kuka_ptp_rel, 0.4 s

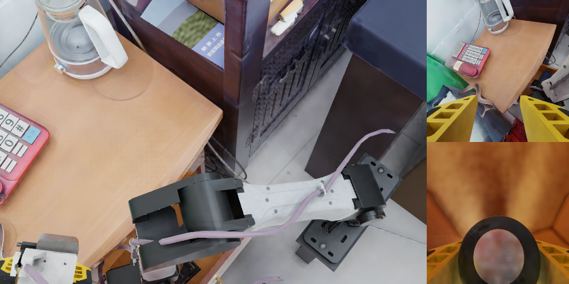R joints 56 154 72 -14 18 -27, 223 92 -233, 20 -25 -95, 97 -8 23, 63. L joints 50 79 71 -80 54 111, 250 239 227, 62 -50 -60, -76 -57 -31, 49. Camera 39 172 833, 25 -29 -92, -76 -65 0

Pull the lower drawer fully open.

R: PTP_REL {A1 -4.15, A2 4.86, A3 -4.36, A4 17.16, A5 -7.93, A6 -8.36}
R: GRIP(21.9)
L: GRIP(49.9)
